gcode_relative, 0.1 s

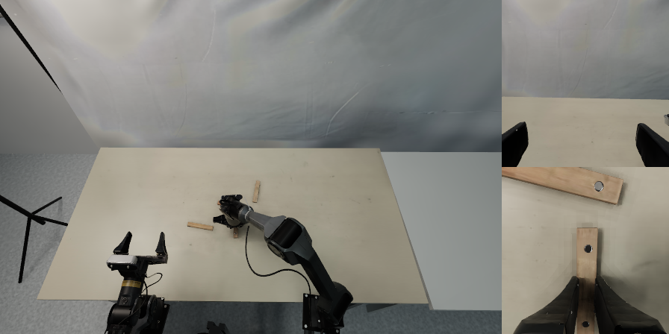R 315 21 13, 12 -2 -99, 1 -100 2, 16. L 186 290 236, 100 -3 -2, -3 -100 1, 100. Camera -99 -50 1043, 56 1 -83, 0 -100 -1

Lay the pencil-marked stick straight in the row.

T1 G91 G1 X0.0 Y0.0 Z0.0 A0.0 B0.0 C0.0 S0.6
